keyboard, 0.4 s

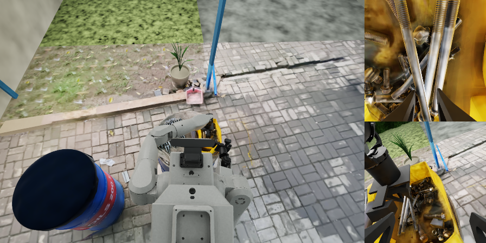R 305 1306 586, 3 36 93, 95 28 -14, 89. L 215 1421 732, 0 100 1, -100 0 1, 26. Camera 1460, 0 86 50, 100 -1 0

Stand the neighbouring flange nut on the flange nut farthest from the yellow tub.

L> a1 r30 s1
